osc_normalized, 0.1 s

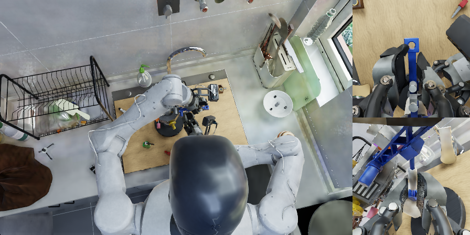R 434 26 153, 87 49 6, 38 -58 -72, 11. L 449 -50 210, 6 -53 -85, -100 -6 -3, 9. Camera 50 48 1243, 32 1 -95, 1 -100 -1

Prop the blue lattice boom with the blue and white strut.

[0.000, 0.000, 0.000, 0.000, 0.000, 0.000, 0.61, 0.001, -0.001, 0.003, 0.000, 0.000, 0.000, 1.00]
